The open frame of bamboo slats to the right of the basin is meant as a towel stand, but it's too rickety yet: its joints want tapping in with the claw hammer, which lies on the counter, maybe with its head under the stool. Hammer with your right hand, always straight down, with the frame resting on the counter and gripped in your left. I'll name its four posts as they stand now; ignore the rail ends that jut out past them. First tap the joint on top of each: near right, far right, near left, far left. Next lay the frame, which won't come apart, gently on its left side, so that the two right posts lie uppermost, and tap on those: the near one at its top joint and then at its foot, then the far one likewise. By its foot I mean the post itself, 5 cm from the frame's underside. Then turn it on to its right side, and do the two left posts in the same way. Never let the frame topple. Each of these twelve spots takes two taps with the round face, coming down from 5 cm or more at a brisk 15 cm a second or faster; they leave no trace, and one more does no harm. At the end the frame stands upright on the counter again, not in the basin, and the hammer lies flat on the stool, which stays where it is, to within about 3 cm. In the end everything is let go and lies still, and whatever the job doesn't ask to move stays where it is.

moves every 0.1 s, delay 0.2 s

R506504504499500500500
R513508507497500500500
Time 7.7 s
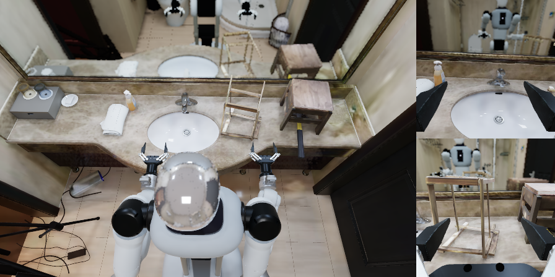C560 R570760395505500600600502495103e542767235 L435756396505495600400505505103e423758230

R520513511495501500495e539503505
R524515514495501500495e549502506
R523517516494499499493
R525517516494500500500
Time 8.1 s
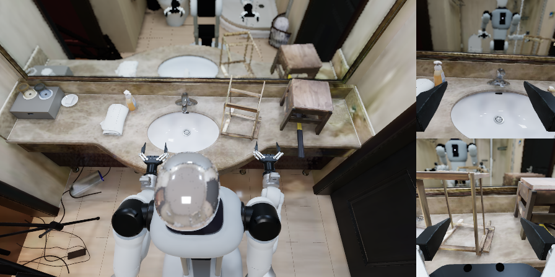C560 R578765399506506600600502493099e550768238 L435756396505495600400505505103e423758230

R527515515495501500495e538500513
R526515515495501500500e541498512
R524518516493500499495
R525517516494501500500
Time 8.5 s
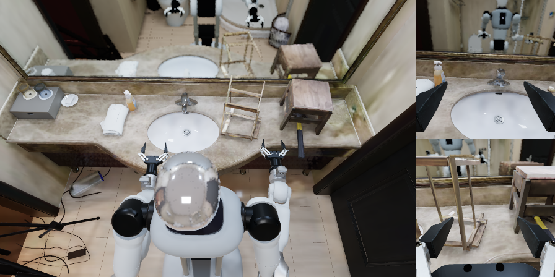C560 R588772405507514599600502492093e564769244 L435756396505495600400505505103e423758230

R527514516495501500494
R527515515495501501500e522502519
R528515516495501501495
R527516516494501500500
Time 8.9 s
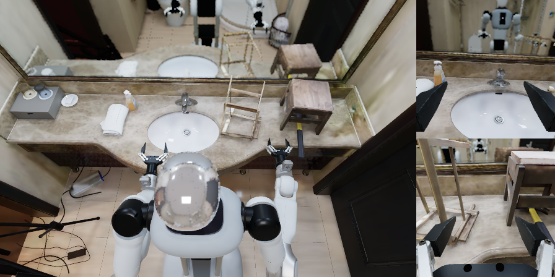C560 R598779412508523597600502491087e573770251 L435756396505495600400505505103e423758230

R527515516494501500495
R527514516494501500500
R527515516494501500494
R526515516495501500500
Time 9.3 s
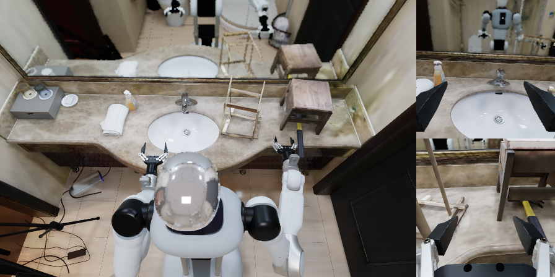C560 R609786418510532594599502489082e581770259 L435756396505495600400505505103e423758230

R525516516495501501495
R526517516494500501500
R526516516494500500495
R527515516495501500500
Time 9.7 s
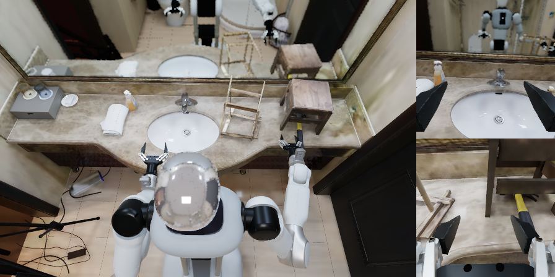C560 R619793424510539591599501488076e587769268 L435756396505495600400505505103e423758230

R525516516495501501494
R526516516494501501500e521489524
R526516516494501500495e522488525
R527516516494501499500
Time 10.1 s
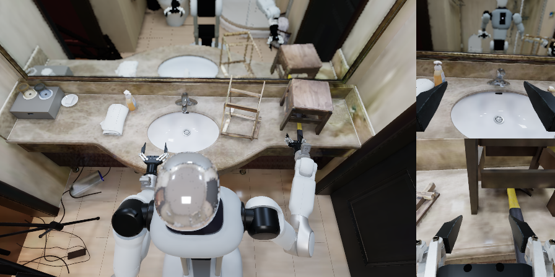C560 R629800430511547588599502487070e594767278 L435756396505495600400505505103e423758230

R525517516494501501495
R526516517494501501500
R525515517495501500495
R521513515496501500500
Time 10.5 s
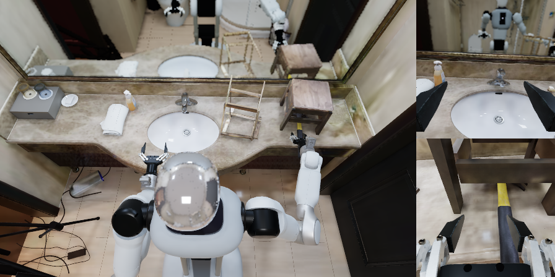C560 R639807436512554583599501486064e600763288 L435756396505495600400505505103e423758230

R515509512
R512507511498500500500e508491517
R509507510e507491515
R508505509498500500500
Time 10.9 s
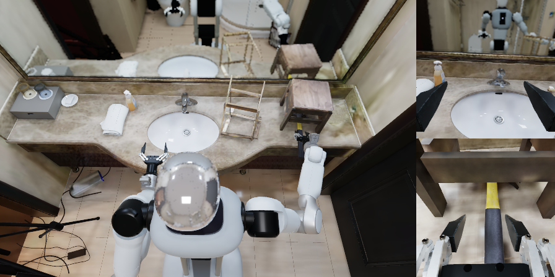C560 R646812441512558581599500485061e602760297 L435756396505495600400505505103e423758230

R505505507
R504503505
R502503505
R501504506
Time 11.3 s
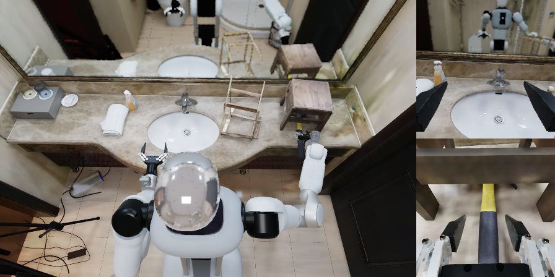C560 R649814444512559580599500485061e604758302 L435756396505495600400505505103e423758230

R500504507
R499504506
R499502504
R499501502
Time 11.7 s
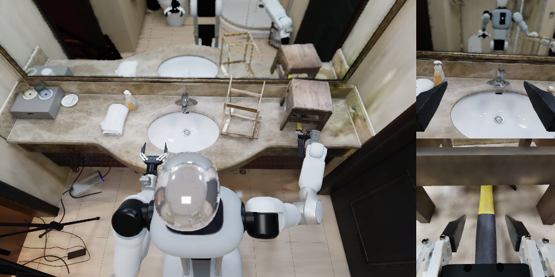C560 R649815446512559580599500485061e603758304 L435756396505495600400505505103e423758230

R499501501
R498501500
R498501500
hold
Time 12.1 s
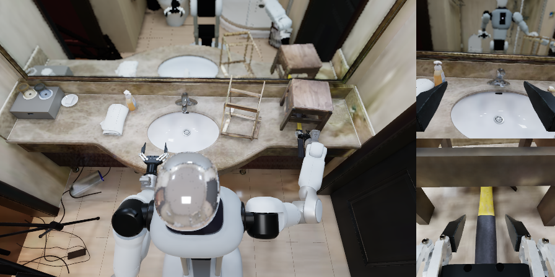C560 R649815446512559580599500485061e603758306 L435756396505495600400505505103e423758230

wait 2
R501506509
R502512517
R502514522
R504514522
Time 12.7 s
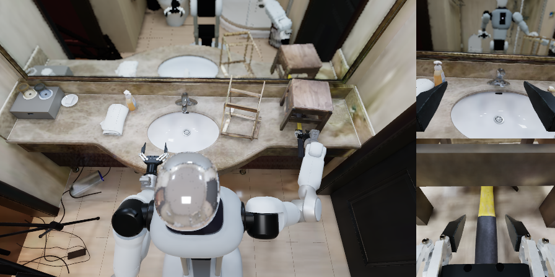C560 R649818449512559580599500485061e602757310 L435756396505495600400505505103e423758230

R503510518
R502507513
R502504509
R502503507
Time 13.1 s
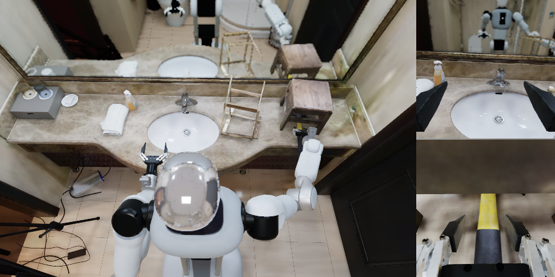C560 R650823456512559580599500485061e600755320 L435756396505495600400505505103e423758230

R501501504500501500460
R500500502500501500460
R500500501500500500460
R500500500500500500468
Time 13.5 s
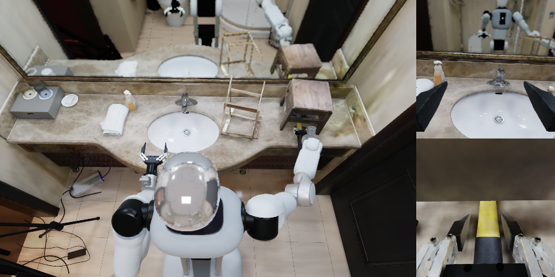C560 R650824458513559580599500485031e599754323 L435756396505495600400505505103e423758230

R500500499500500500471
R500500500500500500471
R500500500500500500471
R500500496
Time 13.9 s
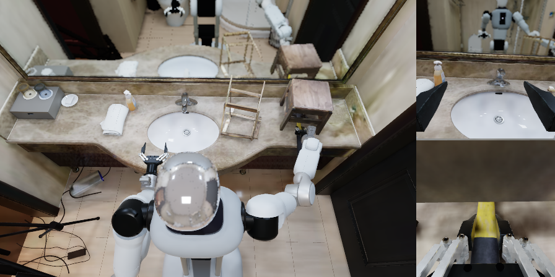C560 R650824458513559580599500485030e599754323 L435756396505495600400505505103e423758230

R499500492
R500500486
R500500482
R501501477
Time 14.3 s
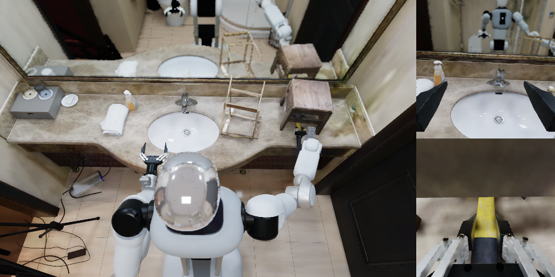C560 R649823456512559580599500485030e599756319 L435756396505495600400505505103e423758230

R501501475
R503501482
R503501485
R503500485
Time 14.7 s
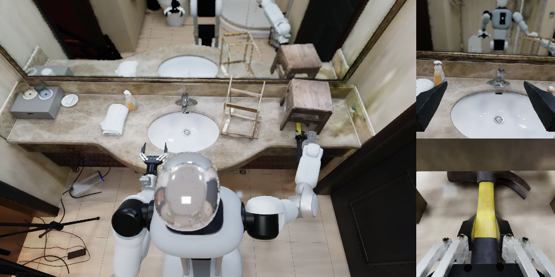C560 R649823448512559580599500485029e601758310 L435756396505495600400505505103e423758230

R503500485
R503500488
R503500492
R503500492
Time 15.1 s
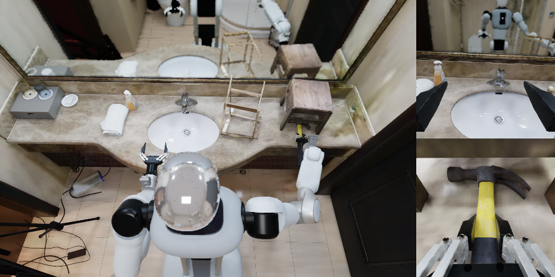C560 R649824444512559580599500485030e602759305 L435756396505495600400505505103e423758230

R504500491
R504500491
R504500491
R503500494
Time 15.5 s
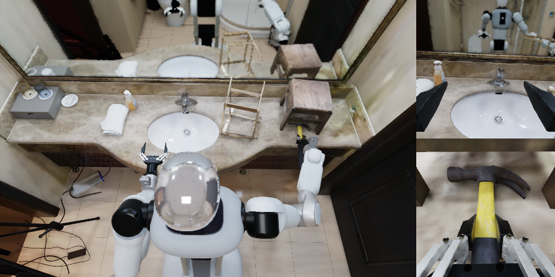C560 R649824441512559580599500485029e602760302 L435756396505495600400505505103e423758230

R503500496
R503500498
R503500498
R503500498
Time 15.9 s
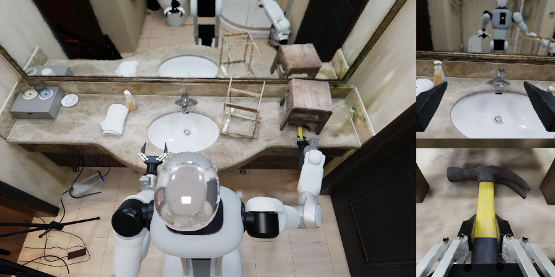C560 R649824440512559580599500485029e602760300 L435756396505495600400505505103e423758230

R503500499
R503500499
R503500499
R502500499
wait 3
R500500500500500500531
R500500500500500500531
R500500500500500500527
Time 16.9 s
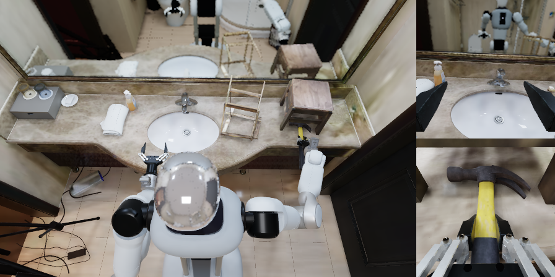C560 R650824439512559580599500485032e603760300 L435756396505495600400505505103e423758230

R498500501500500500509
R498500501
R498499501
R498500501
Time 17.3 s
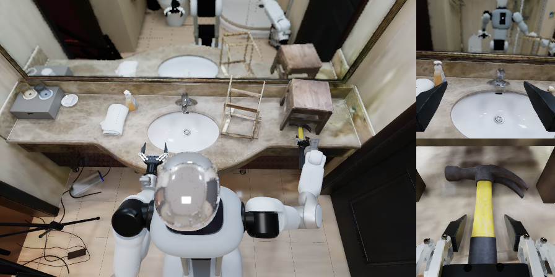C560 R650824439513559580599499484059e603759301 L435756396505495600400505505103e423758230

hold
R500500506497500501500
R501499512495500501500
R502495518495499501500
R503496517494500501500
R505495516495500500500
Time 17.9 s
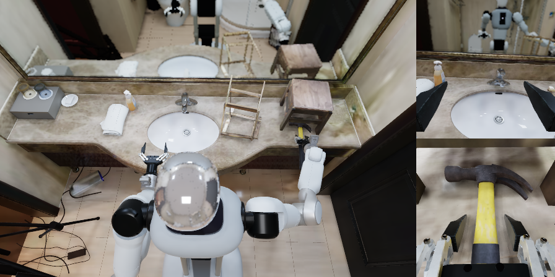C560 R650825442511564576599500485059e603758306 L435756396505495600400505505103e423758230

R503495513497500500500
R503499508497500500500
R502501507497500500500
R502501508497500501500
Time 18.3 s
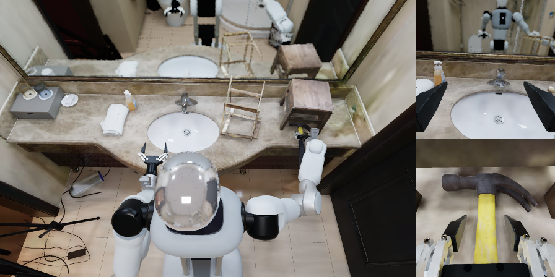C560 R651824447511569572599499485059e603754314 L435756396505495600400505505103e423758230

R500500507
R501500506499501500500
R500503506498500500500
R499502505498500500460
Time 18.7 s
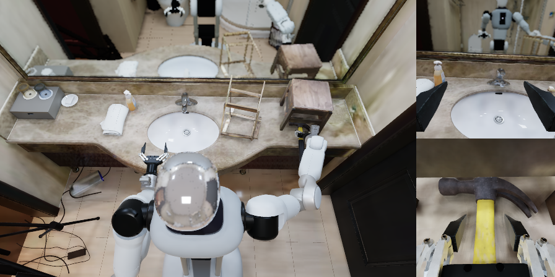C560 R651824449511571569599500485059e603752319 L435756396505495600400505505103e423758230

R500500503499500500460
R500500501500500500460
R500501500500500500470
R500501500500500500473
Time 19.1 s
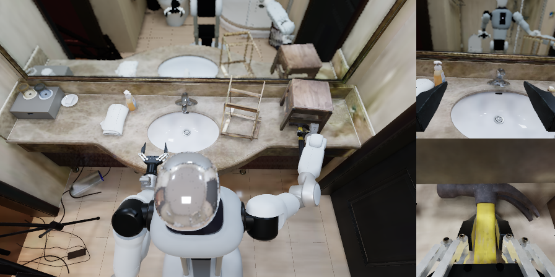C560 R651825451511572568599499485027e603751321 L435756396505495600400505505103e423758230

R500501500500500500473
R500501500500500500473
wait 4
R499497495
R498494490
R499492481 Le473496505
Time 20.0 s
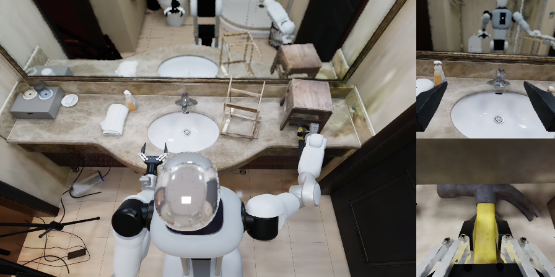C560 R651825450511572568599499485027e603752319 L435756396505495600400505505103e421758231

R501490476 Le466495507
R502491470 L503501499
R502491468
R503491467 L508500503501501504500e478500510
